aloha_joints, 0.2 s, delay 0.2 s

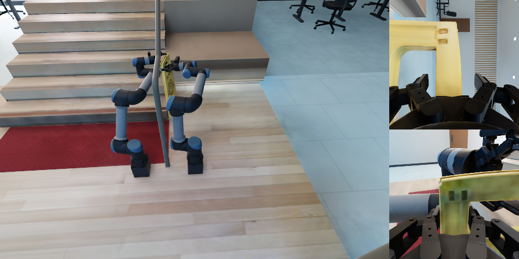R joints -194 -88 82 -86 -12 -86, 582 -7 746, 24 95 -21, 97 -26 -4, 39. L joints -195 -58 57 -179 -154 -90, 679 -26 793, 19 -98 0, -1 0 100, 72. Camera -1159 -170 1700, 70 -5 -71, -7 -100 0
[-3.402, -1.004, 0.987, -3.124, -2.690, -1.562, 0.85, -3.387, -1.536, 1.430, -1.493, -0.210, -1.499, 0.46]

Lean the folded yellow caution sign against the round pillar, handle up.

[-3.356, -1.171, 1.240, -3.211, -2.561, -1.565, 0.85, -3.498, -1.569, 1.443, -1.361, -0.207, -1.611, 0.01]
